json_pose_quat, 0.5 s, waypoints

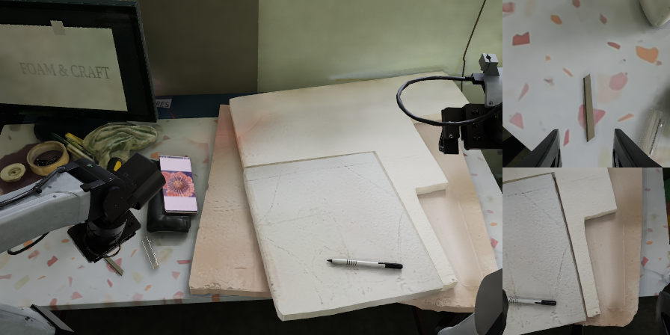R 280 -348 301, 46 2 -89, 2 -100 -2, 98. L 205 265 96, 29 33 -90, 74 -68 -1, 36. Camera -266 -30 844, 66 4 -75, 5 -100 0
{"right": {"position": [0.280, -0.348, 0.301], "rotation": [0.011, -0.971, -0.006, -0.239], "gripper": 0.098}, "left": {"position": [0.205, 0.265, 0.096], "rotation": [0.096, -0.892, -0.390, -0.207], "gripper": 0.036}}

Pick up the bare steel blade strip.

{"left": {"position": [0.204, 0.265, 0.055], "rotation": [0.100, -0.879, -0.413, -0.217]}}
